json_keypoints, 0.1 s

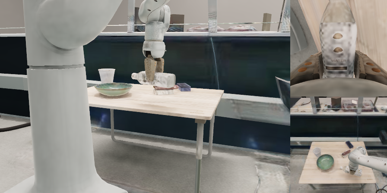R 430 -154 125, 1 2 -100, 95 -30 0, 64. Camera -550 -470 268, 92 34 -21, 34 -94 0
{"arm": {"points": [428.6, -157.2, 245.0, 389.5, -141.8, 125.0, 469.8, -166.9, 125.1]}}

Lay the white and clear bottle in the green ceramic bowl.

{"arm": {"points": [446.2, -124.3, 251.1, 426.0, -113.9, 131.2, 468.1, -124.3, 131.1]}}
